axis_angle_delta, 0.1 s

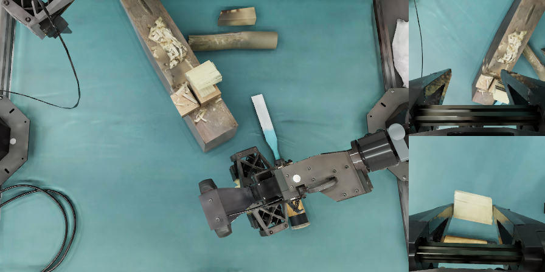R -127 -89 76, -6 19 -98, 94 33 1, 48. L 123 159 345, 8 10 -99, 78 -62 0, 62. Camera -148 1 797, 19 -1 -98, -2 -100 1

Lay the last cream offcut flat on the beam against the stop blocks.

right position: 2.4 1.4 2.7; rotation: 0.05 0.00 -1.00 12.0; gripper: 0.4
left position: 0.0 0.0 0.0; rotation: 0.51 0.65 -0.57 0.1; gripper: 6.2
